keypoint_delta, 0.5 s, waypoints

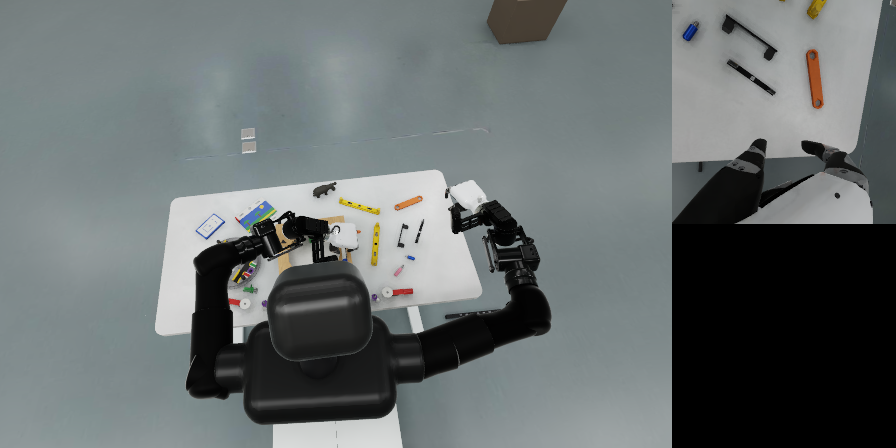R 361 981 628, -25 93 27, -22 -33 92, 31, tips -3 139 200, -2 174 212, -19 118 166, -41 123 160, -62 131 156. L 13 1063 489, 1 100 -4, 99 0 15, 24, tips 13 119 201, 14 164 215, 27 115 170, 49 119 164, 70 124 158. Camera 1151, -1 87 49, 100 1 0

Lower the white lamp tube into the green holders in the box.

R500500500499498504501501496t500500500i500500500 L502521498495500500504500501t500500500i500500500
